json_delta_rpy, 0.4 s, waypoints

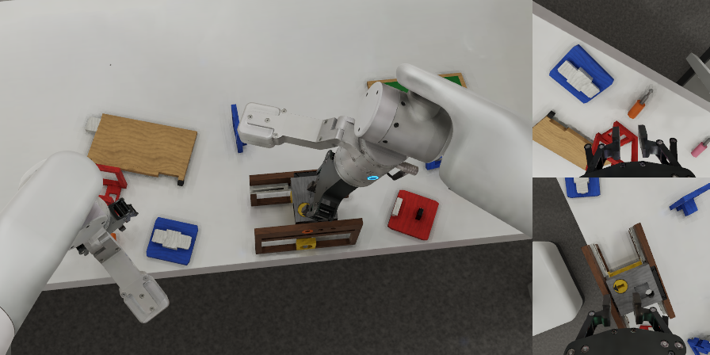R 538 -15 146, 9 29 -95, 94 -35 -2, 26. L 553 267 63, 21 -3 -98, -52 84 -13, 22. Camera 193 89 1060, 38 -5 -92, -12 -99 0

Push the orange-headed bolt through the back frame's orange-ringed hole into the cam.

{"right": {"position": {"x": 0.0, "y": 0.0, "z": -0.1}, "grip": 0.36}, "left": {"position": {"x": 3.8, "y": 5.6, "z": -12.1}, "rotation": {"roll": 3.9, "pitch": 5.6, "yaw": -24.4}, "grip": 0.32}}
